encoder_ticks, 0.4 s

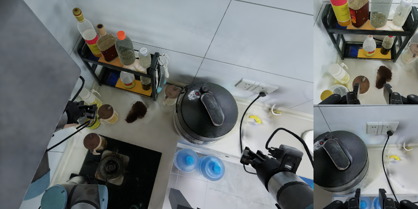R joints -73 -53 -113 -76 82 -164, 373 -370 427, 48 -1 -88, -2 -100 0, 35. L joints -77 -55 -114 -73 84 -169, 384 234 422, 47 1 -88, 2 -100 0, 46. Camera 268 -62 1020, 30 8 -95, 26 -97 0
1219,1443,764,1178,2976,188,35,1174,1419,755,1216,3008,124,46

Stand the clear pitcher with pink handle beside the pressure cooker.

1219,1443,764,1178,2976,188,36,1180,1424,759,1204,3007,125,46
